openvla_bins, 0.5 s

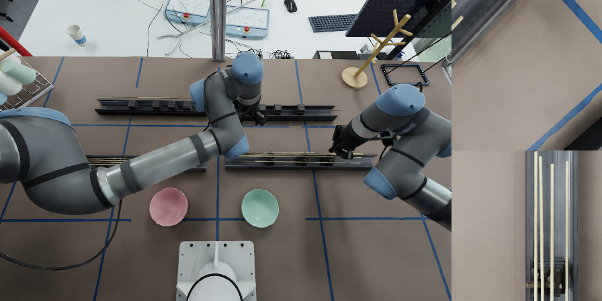R 395 -2 742, -2 37 93, 0 93 -37, 0. L 90 -131 788, 11 23 97, -73 -64 24, 88. Camera 808, 2 -37 -93

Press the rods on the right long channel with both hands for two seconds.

128 128 128 128 128 128 0 179 188 105 129 175 231 254
